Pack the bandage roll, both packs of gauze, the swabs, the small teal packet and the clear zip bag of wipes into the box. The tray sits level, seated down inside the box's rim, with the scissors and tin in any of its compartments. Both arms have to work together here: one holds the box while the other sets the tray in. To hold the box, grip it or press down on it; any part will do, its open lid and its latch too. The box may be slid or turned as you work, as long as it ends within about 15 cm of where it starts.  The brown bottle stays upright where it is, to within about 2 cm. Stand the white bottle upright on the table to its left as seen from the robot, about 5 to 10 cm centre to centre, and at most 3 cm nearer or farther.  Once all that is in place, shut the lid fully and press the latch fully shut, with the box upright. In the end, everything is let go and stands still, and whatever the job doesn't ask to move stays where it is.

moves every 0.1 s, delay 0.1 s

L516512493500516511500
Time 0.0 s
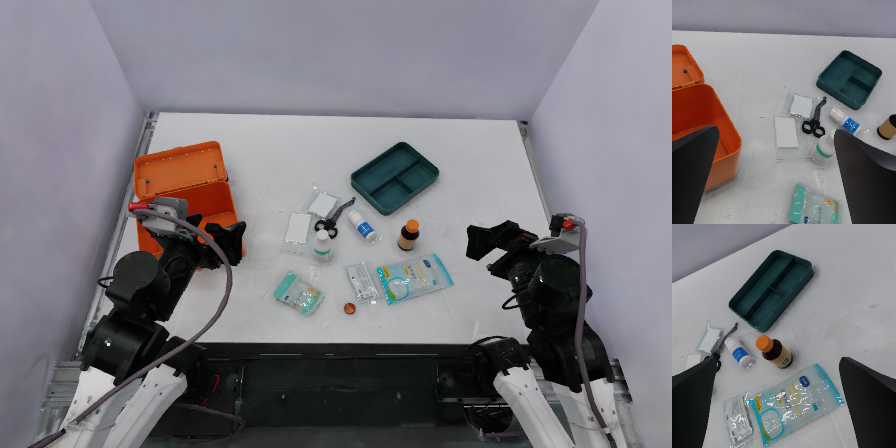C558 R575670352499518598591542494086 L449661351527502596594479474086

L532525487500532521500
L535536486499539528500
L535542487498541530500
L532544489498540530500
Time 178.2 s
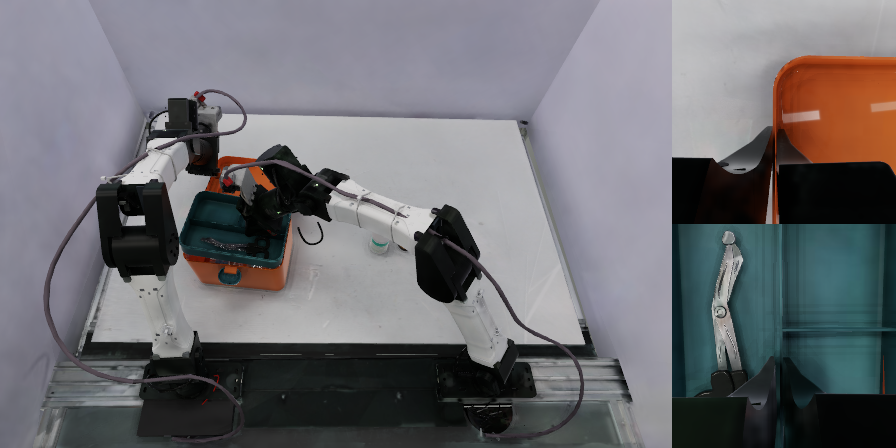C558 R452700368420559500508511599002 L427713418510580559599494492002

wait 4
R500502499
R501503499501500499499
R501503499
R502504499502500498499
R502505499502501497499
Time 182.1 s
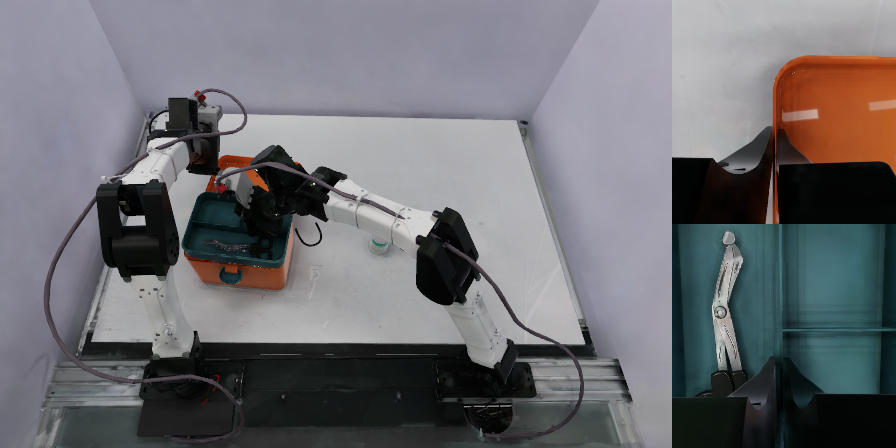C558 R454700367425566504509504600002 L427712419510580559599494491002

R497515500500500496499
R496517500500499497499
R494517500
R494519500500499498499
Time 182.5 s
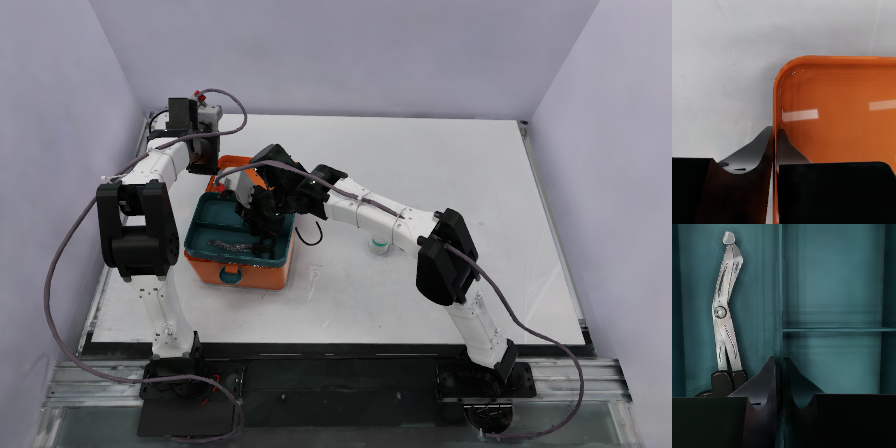C558 R455699367427568505510503599002 L427712419510580559599494491002

R494519500
R494519500
R494519500
R494518501
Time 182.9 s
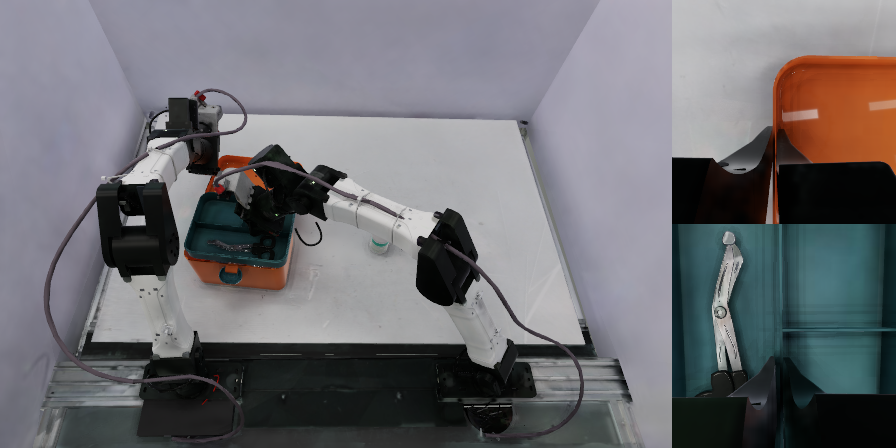C558 R455699367428569506510502600002 L427712419510580559599494491002

R494517501
R495512501
R496509500
R497508500
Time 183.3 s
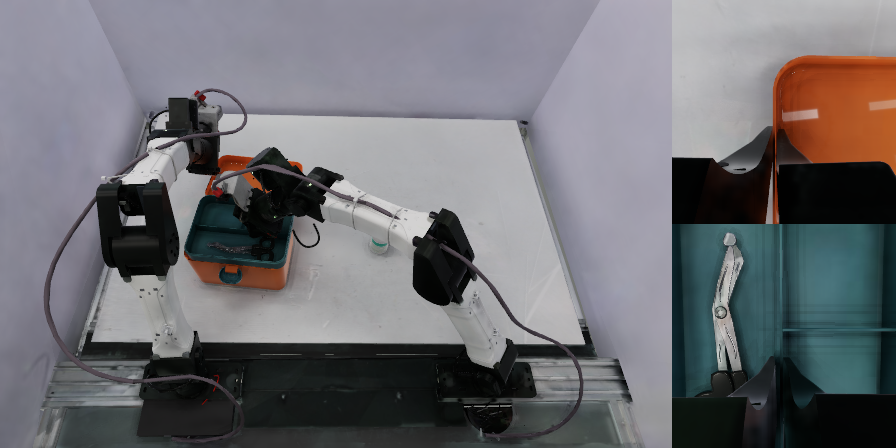C558 R454702368428569506509501600002 L427712419510580559599494491002

R498508499
R499507499
R499507498
R501505498
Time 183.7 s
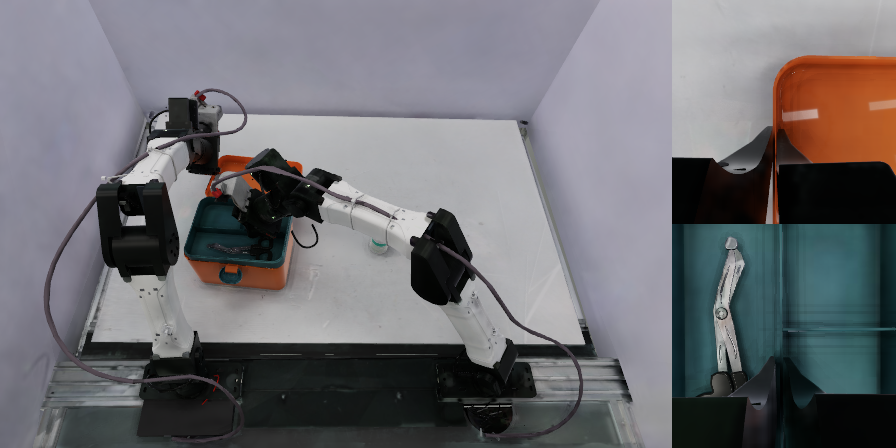C558 R453703368428569506509501600002 L427712419510580559599494491002

R502503497
R503499498
R503499498
R503500498
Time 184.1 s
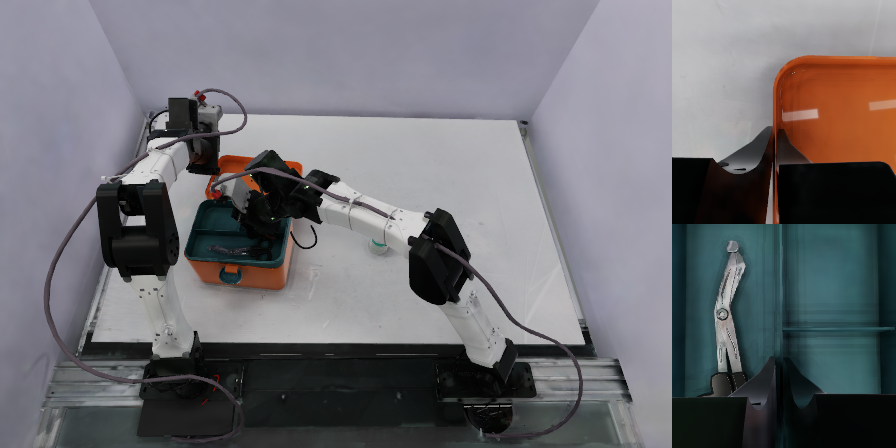C558 R453704368428569505509501600002 L427712419510580559599494491002

R503500498
R503499498
R503500498
R503500498
R503500498
R502500498
R502500498
R502499498
R502499498
R502498498
R501497498499501499499
R500496498
R499495498500502498499
R498495498
R498496498
R497496499
R496497499
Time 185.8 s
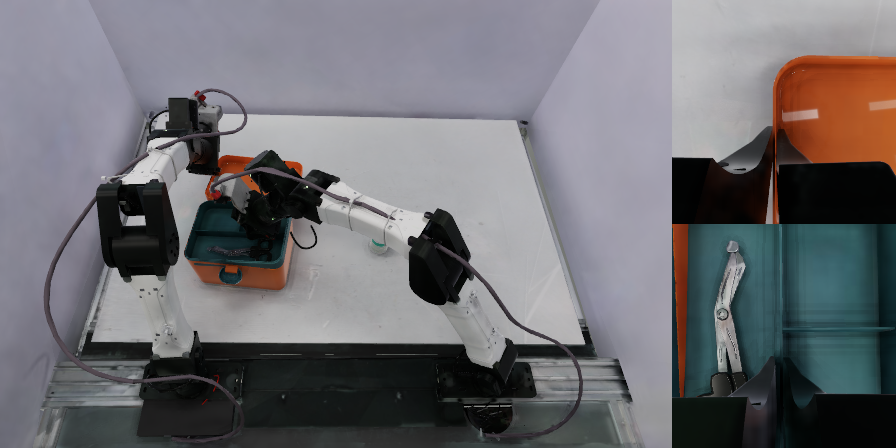C558 R453704367428569505509502600002 L427712419510580559599494491002

R496498499
R496499500501502499499
R495500501
R495502501502502501499
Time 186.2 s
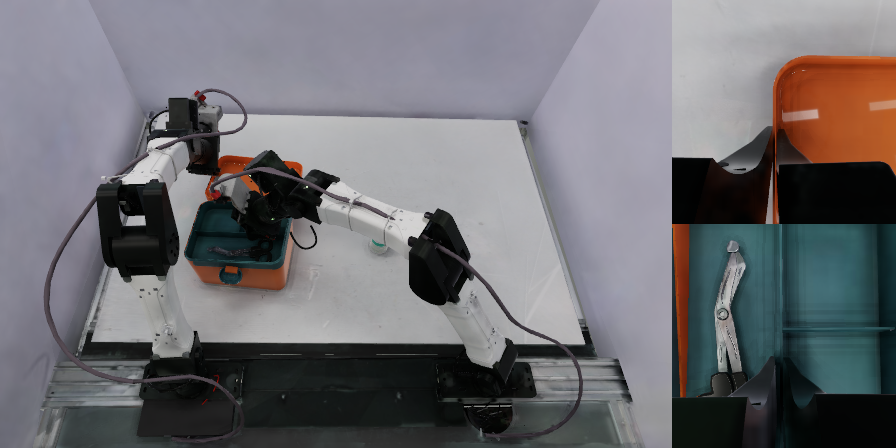C558 R453704367428570505509502600002 L427712419510580559599494491002

R495503501
R495504501
R496506501502501501499
R496508501503501501499
R497510501503501502499
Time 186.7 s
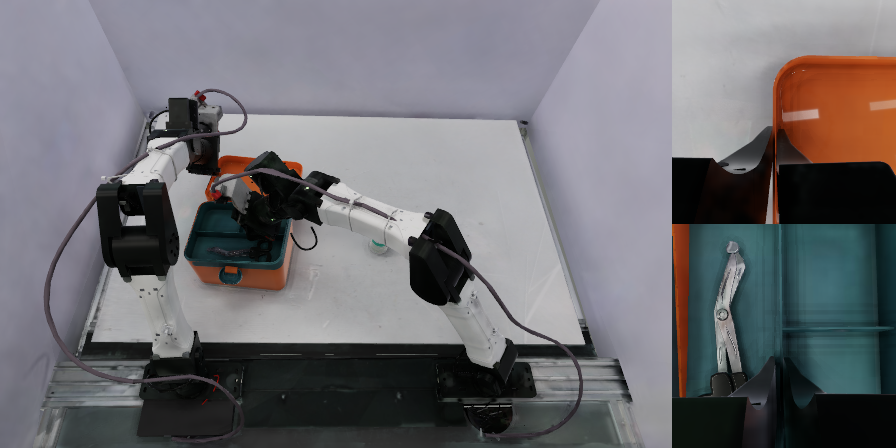C558 R453704367427569505510503599002 L427712419510580559599494491002

R497512501503501501499
R497513500
R498514500
R498514500
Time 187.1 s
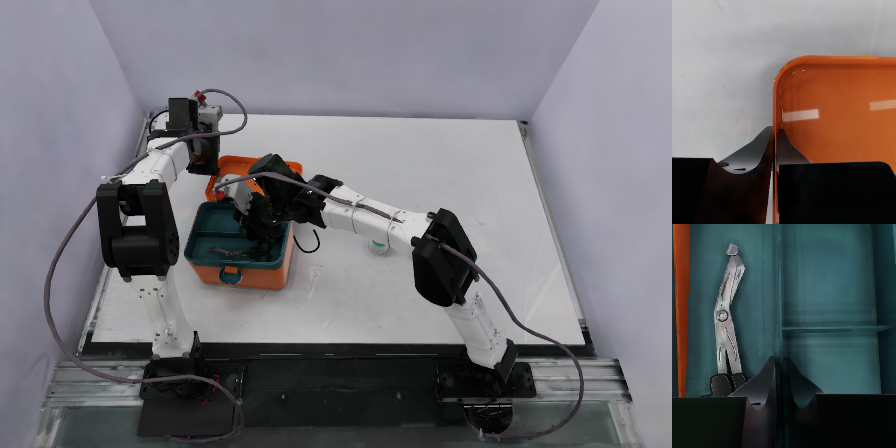C558 R453704367425566507511502599002 L427712419510580559599494491002

R498514500
R498514500
R498514500
R498514500
R498514500
R498514500
R498514500
R498510501501500498499
R498507501
R498502502501500499499
R499498502
R498495502500500500499
R498492503
R497491503
R496489503
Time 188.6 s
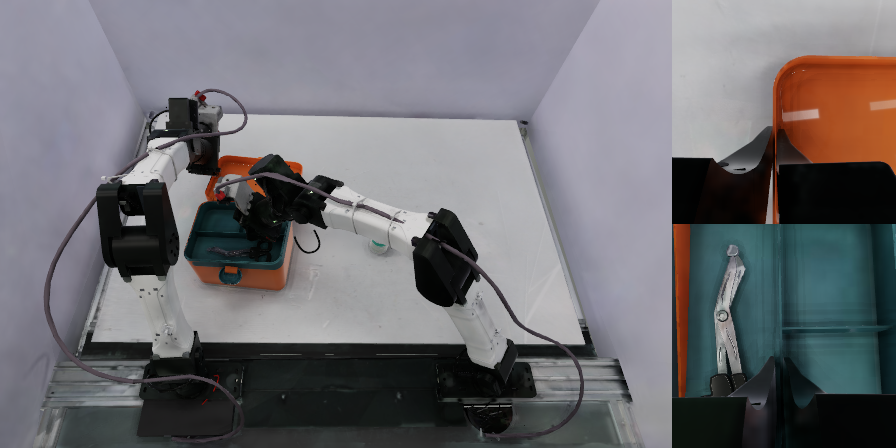C558 R453704367425566507511502599002 L427712419510580559599494491002

R495490503
R494490504502500502499
R494491505502500502499
R492491505503500503499
